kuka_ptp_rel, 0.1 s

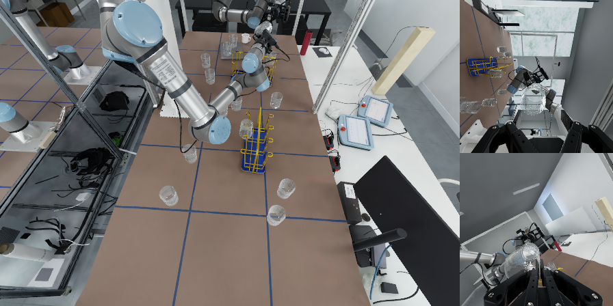R joints 46 -45 85 2 105 64, 558 31 484, 33 94 -3, 78 -29 -55, 6. L joints -67 -126 -93 -56 -223 13, 558 154 518, -35 -94 0, 0 0 100, 88. Camera 403 -1122 1004, -2 57 -82, 100 5 1

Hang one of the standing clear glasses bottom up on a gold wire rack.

R: PTP_REL {A1 0.01, A2 -0.03, A3 0.00, A4 -0.08, A5 -0.01, A6 0.07}
R: GRIP(0.0)
